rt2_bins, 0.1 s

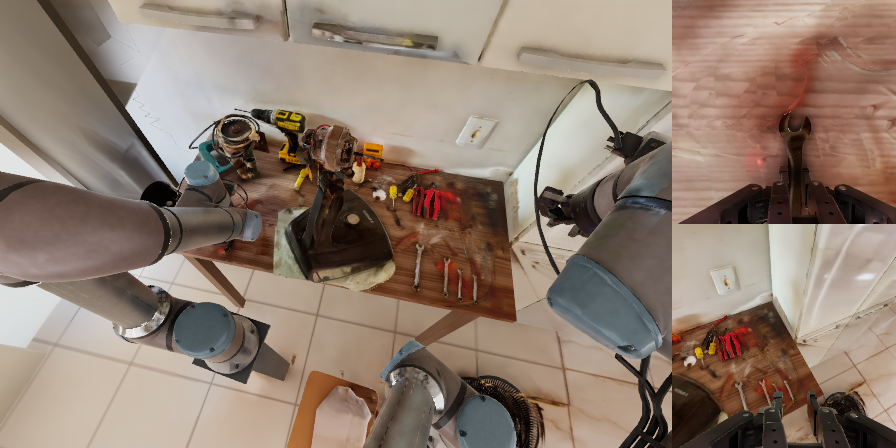R 310 -296 497, 43 -19 -88, -35 -94 3, 27. L 332 472 16, 0 0 -100, 9 -100 0, 15. Camera -42 -6 911, 49 15 -86, 31 -95 1

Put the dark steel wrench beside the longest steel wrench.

0 128 128 128 128 128 128 175 128 128 133 128 128 128 255
